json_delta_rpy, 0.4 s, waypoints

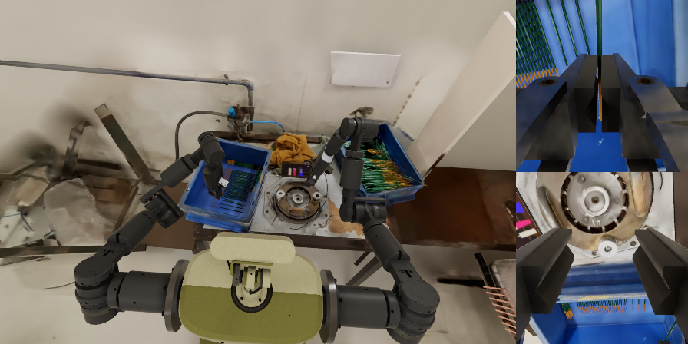R 513 -194 265, 6 19 -98, -96 30 0, 41. L 471 186 166, -5 -2 -100, -93 36 4, 3. Camera -147 -17 1252, 57 3 -82, 6 -100 1

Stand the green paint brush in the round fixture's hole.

{"right": {"position": {"x": -13.5, "y": 42.5, "z": 47.8}, "rotation": {"roll": 17.2, "pitch": -2.1, "yaw": -1.1}, "grip": 0.52}, "left": {"position": {"x": 11.4, "y": -100.3, "z": 37.2}, "rotation": {"roll": -25.3, "pitch": 3.5, "yaw": 7.3}, "grip": 0.00}}
